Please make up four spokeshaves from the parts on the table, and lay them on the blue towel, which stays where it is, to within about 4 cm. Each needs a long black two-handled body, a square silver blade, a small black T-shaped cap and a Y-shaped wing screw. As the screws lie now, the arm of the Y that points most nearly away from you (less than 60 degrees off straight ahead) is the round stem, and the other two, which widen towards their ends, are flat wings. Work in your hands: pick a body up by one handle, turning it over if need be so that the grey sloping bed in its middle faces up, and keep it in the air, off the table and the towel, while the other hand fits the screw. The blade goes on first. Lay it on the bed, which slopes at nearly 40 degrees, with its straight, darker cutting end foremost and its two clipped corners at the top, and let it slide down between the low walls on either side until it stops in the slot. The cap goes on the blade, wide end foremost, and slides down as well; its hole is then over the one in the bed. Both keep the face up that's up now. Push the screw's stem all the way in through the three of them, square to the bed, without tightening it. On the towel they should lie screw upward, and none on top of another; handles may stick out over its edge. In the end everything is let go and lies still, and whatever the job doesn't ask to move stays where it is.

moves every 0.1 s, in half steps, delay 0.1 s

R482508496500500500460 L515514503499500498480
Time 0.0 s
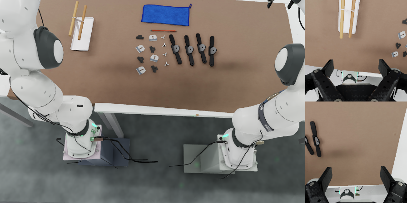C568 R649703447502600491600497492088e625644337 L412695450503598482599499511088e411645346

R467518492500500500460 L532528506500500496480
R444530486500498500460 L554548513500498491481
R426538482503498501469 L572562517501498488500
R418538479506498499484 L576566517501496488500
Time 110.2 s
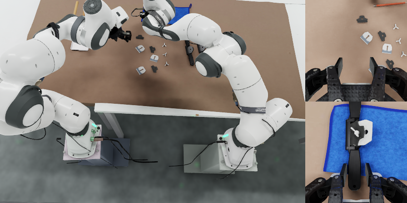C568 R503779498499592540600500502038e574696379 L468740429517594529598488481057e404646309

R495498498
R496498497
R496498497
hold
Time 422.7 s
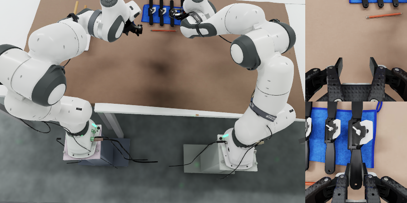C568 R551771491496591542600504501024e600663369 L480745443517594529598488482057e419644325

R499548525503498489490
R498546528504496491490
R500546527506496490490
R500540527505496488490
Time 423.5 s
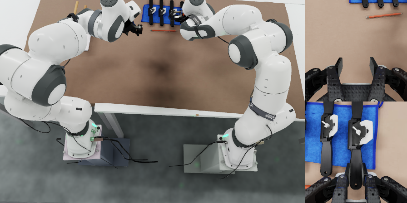C568 R551775491496591542600504501024e598665370 L480745443517594529598488482057e419644325

R499528525503496489490
R498526523504498491490
R497522517502500495490
R498514510
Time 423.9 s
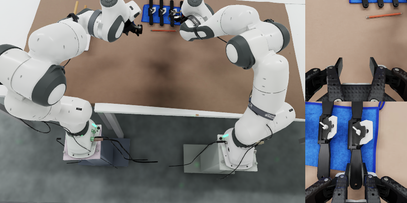C568 R551778493499590543600500502024e597667372 L480745443517594529598488482057e419644325

R500504504
hold
R504500495
R504500495
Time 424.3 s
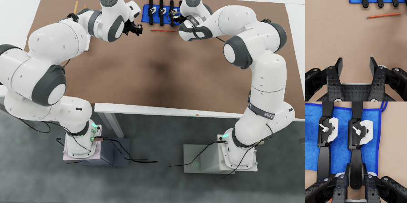C568 R551778494499590544600500502024e596668373 L480745443517594529598488482057e419644325

R504500495
R504500495
R504500495
R504500495
R504500495
R504500495
R504500495
R504500495
R504500495
R504500495
R504500495
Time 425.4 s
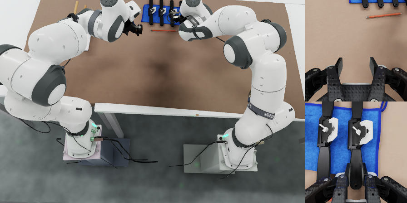C568 R551778494499590544600500502024e596668373 L480745443517594529598488482057e419644325

R504500495
R504500495
R504500495499500498514
R504500495499500498514
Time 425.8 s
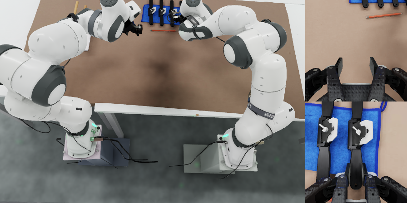C568 R551778494499590544600500502024e596668373 L480745443517594529598488482057e419644325

R502500495500500500514
R500498496500498500508
R495498496
R495498496
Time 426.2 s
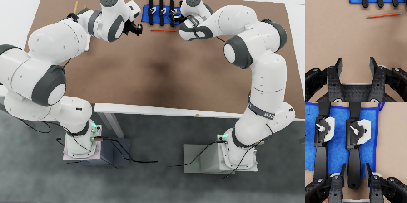C568 R552779494500590543600499502038e596668373 L480745443517594529598488482057e419644325

R495498496
R494498496
R494500496
R495500498
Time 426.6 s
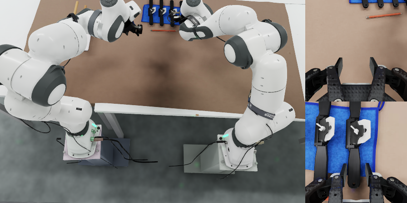C568 R552778494500590543600499502038e596668373 L480745443517594529598488482057e419644325

R496500500
R496480493
R497462486
R497432472501498506462
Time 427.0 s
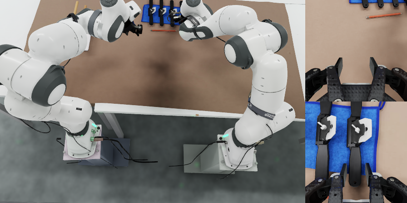C568 R551778493500590543600499502038e597667372 L480745443517594529598488482057e419644325

R497410459497498513462
R485408467495498521464
R476416479492498529479
R460446509490498534493
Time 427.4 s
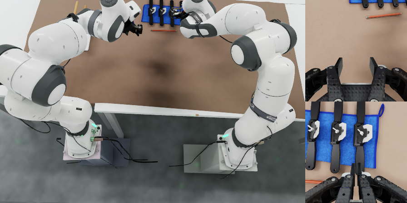C568 R549765490493589544600506503003e600661367 L480745443517594529598488482057e419644325

R445474537490498537500
R448496544491500531500
R439504565491500536500
R426508580491498540500
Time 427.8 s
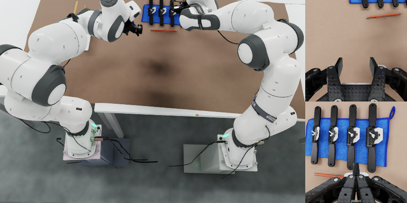C568 R543758491478589541597522504000e604660367 L480745443517594529598488482057e419644325

R433510579492498538500
R429510590493498539500
R426510592492500542500
R429508586493498539500
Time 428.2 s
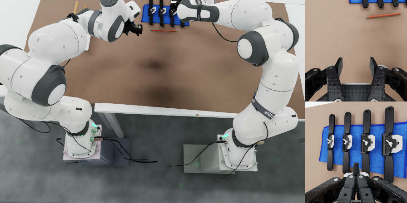C568 R533757499462584538592540504000e606667375 L480745443517594529598488482057e419644325

R425516586491498540500
R421522587491498540500
R424524584491498540500
R432536578492498533500
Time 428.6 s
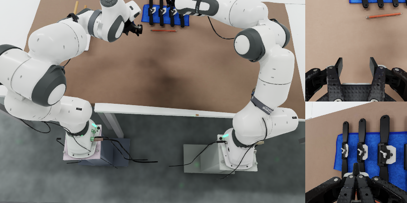C568 R523758507449578535584554503000e606677383 L480745443517594529598488482057e419644325

R442546568495498525500
R451548559495500521500
R457542549497500517500
R461538538498500514500
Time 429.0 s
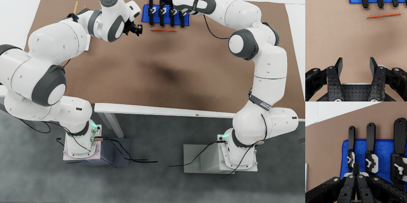C568 R518763513443575534580560502000e605686389 L480745443517594529598488482057e419644325

R464534532497498513500
R471530526498498510500
R474530524497498508500
R476530523497498508500
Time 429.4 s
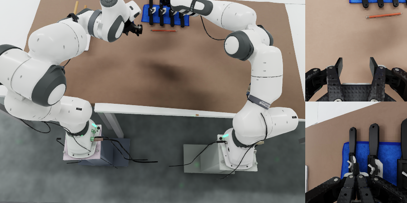C568 R515766515441574534579562502000e603692391 L480745442517594529598488482057e419644325

R480528522499498507500
R482530523499500507500
R483532520498500505500
R483528520
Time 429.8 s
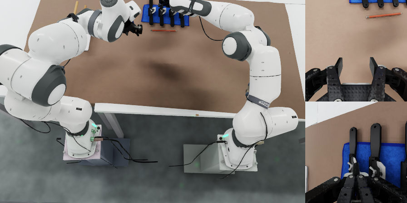C568 R514768516441573534578562502000e602694392 L480745442517594529598488482057e419644325

R487526518
R489522517
R490520516
R492518515
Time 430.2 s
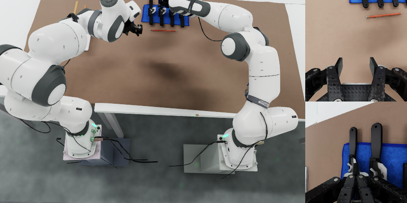C568 R513769516441573534578562502000e601696392 L480745442517594529598488482057e419644325

R492520515
R493514517
R495500521
R498486519
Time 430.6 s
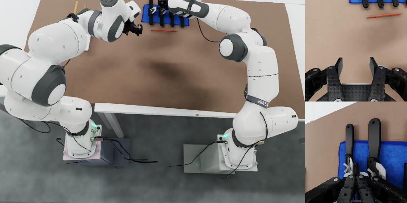C568 R512773516440573532578563501000e600699393 L480745442517594529598488482057e419644325

R501480515
R502482508
R503490501
R501498497
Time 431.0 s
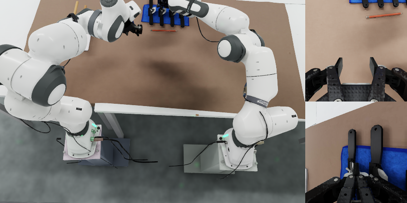C568 R512771519439572533577564502000e599701393 L480745443517594529598488482057e419644325

R502502495
R502502495
R502502495
R502502495
R502502495
R502502495
R502502495
R503500496
R503498496
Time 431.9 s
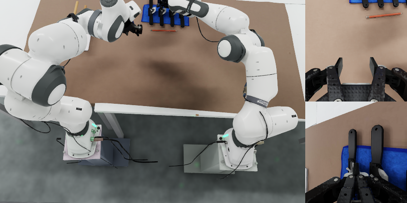C568 R511771519439572533577564502000e599701393 L480745443517594529598488482057e419644325

R504498498
R504496498
R504496498
R502496499
R502496499
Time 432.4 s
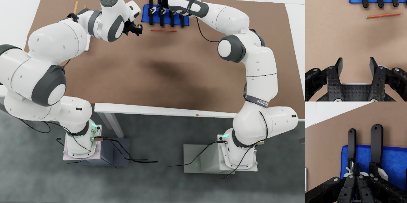C568 R511771518439572533577564502000e599701393 L480745443517594529598488482057e419644325

hold
hold
hold
hold
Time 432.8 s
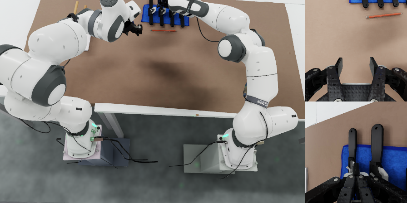C568 R512771518439572533577564502000e599700393 L480745443517594529598488482057e419644325

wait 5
R498502501
R496502500
R495502498
R493504499
R492504497
R490504498
R489504497
R487504497
R486504498
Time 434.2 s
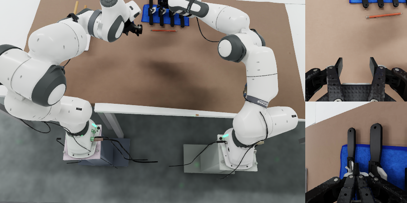C568 R512772518440573533577564502000e599700393 L480745442517594529598488482057e419644325

R485504497
R486504498
R488504499
R489502501
